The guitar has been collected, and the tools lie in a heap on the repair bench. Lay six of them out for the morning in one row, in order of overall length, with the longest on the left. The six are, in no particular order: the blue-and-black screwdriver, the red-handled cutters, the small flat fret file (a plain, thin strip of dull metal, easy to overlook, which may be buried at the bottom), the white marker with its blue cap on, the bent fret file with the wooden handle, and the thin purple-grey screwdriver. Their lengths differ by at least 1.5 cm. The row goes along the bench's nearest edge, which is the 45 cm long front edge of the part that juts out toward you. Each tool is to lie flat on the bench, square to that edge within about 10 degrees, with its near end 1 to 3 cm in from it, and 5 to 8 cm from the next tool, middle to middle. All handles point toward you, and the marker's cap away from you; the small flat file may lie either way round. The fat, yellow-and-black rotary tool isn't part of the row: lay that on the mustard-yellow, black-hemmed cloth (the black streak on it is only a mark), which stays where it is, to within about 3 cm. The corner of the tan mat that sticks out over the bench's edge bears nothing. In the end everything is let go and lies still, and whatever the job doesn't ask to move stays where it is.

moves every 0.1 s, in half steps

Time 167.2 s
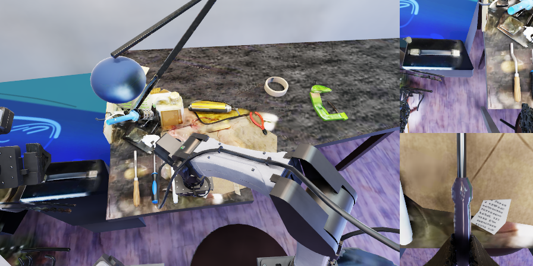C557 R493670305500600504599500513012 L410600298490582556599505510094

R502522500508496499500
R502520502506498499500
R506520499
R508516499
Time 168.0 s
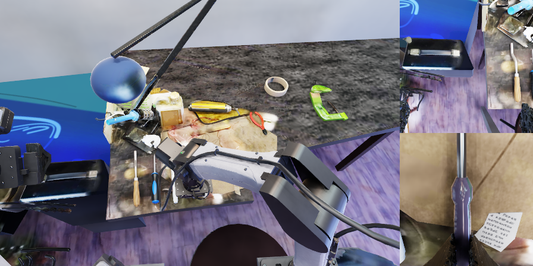C557 R492675306499600505599500513012 L410600298490582556599505510094

R508508497
R508504497
R508502497
R508502495
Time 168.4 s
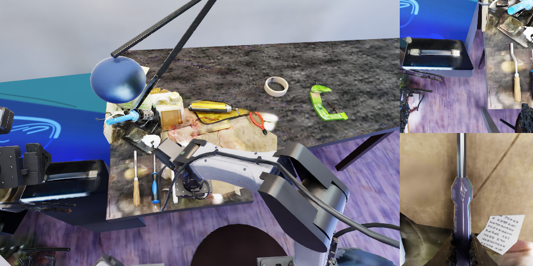C557 R492675306499600505599501513012 L410600298490582556599505510094

R508502495
R510502495
R510502495
R508500497
R504498500
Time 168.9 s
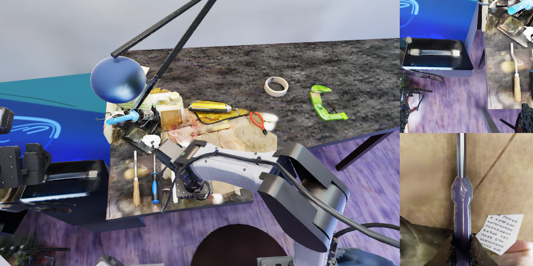C557 R493676306499600505599500513012 L410600298490582556599505510094

R504498500
R506496499
R506498499
R506498499
R506496499
R506496499
R506498499
R506496499
R506498499
R506496499
R506496499
R506496499
R506496499
R506498499
R506496499
R502494502
R500492504
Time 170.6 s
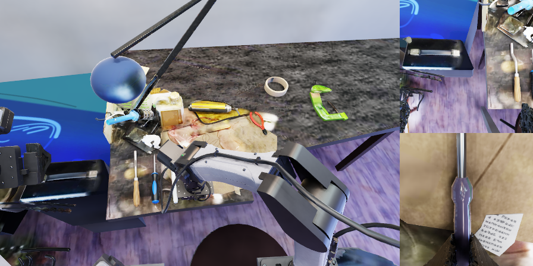C557 R493676305500600505599500513012 L410600298490582556599505510094

R500492504
R500492504504500502514
R500492504504500502513
R500492504504500502509
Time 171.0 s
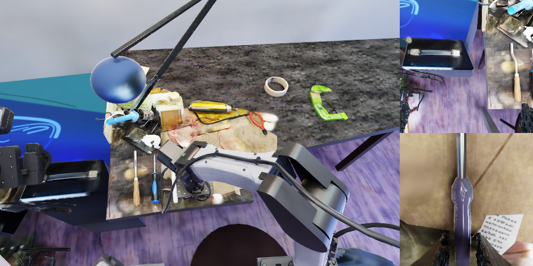C557 R493676305500600505599500513024 L410600298490582556599505510094

R500492504
R500492504
R500492502
R495448507505500506500
R491404511507500507500
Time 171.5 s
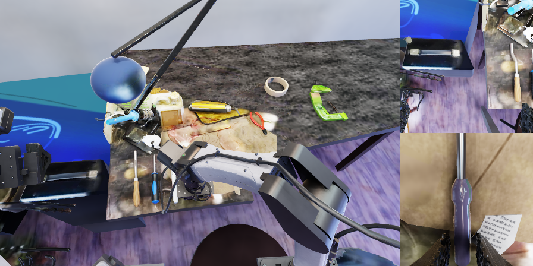C557 R493675306499600506599500513024 L410600298490582556599505510094

R507368531509500509519
R523348552511498511519
R551398563504496504529
R569454565500494496520
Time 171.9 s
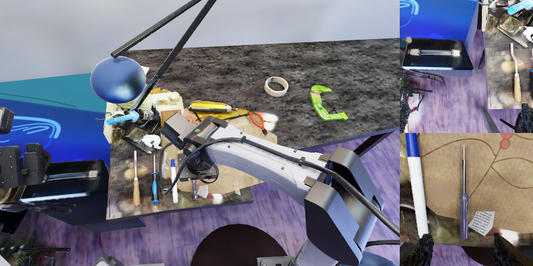C557 R495656315491599513599507513056 L410600298490582556599505510094

R568498559495492490511
R548508541493490491500
R545512546493488493500
R547514551491488493500
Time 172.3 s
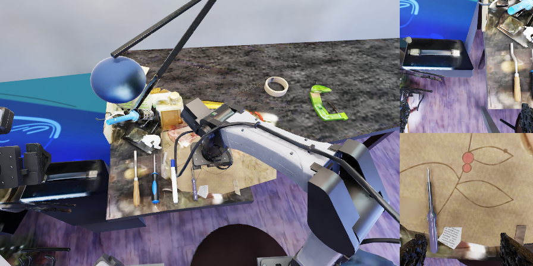C557 R505657323494599512599503516062 L410600298490582556599505510094

R557516563491490493500
R543512548491492495500
R539508546492490499500
R539504550494488499500
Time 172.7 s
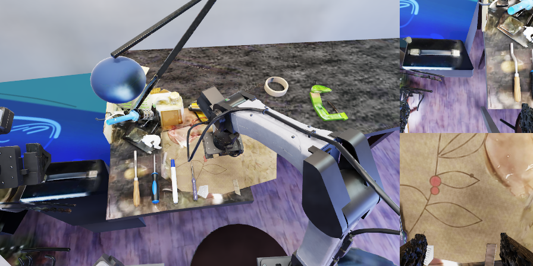C557 R513658332497599512598501518062 L410600298490582556599505510094

R547502564494490501500
R537502550494492501500
R537504548492490503500
R537504548492488503500
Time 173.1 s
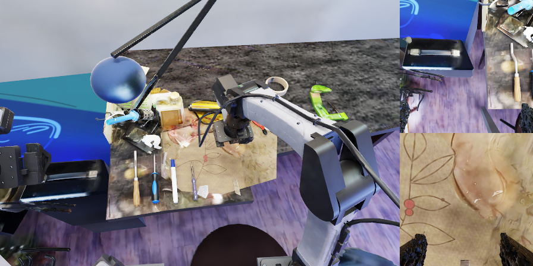C557 R521658342498599513598500520062 L410600298490582556599505510094

R544506560492490503500
R537506546492492503500
R535508545492490503500
R535506547490490505500
